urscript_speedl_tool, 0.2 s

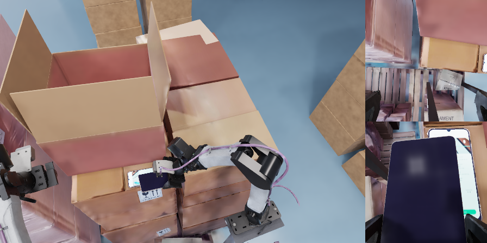R -78 959 386, -64 76 -12, -19 -1 98, 77. L -440 705 281, -15 88 46, 94 -2 34, 90. Camera 1024, 0 82 57, 100 0 0

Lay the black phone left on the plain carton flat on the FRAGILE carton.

speedl(in_tool([0.176, -0.001, 0.184, 0.02, -0.01, -0.06]), a=5) # right
rq_move(153) # right
speedl(in_tool([0.000, 0.000, 0.000, 0.00, 0.00, 0.00]), a=5) # left
rq_move(0) # left
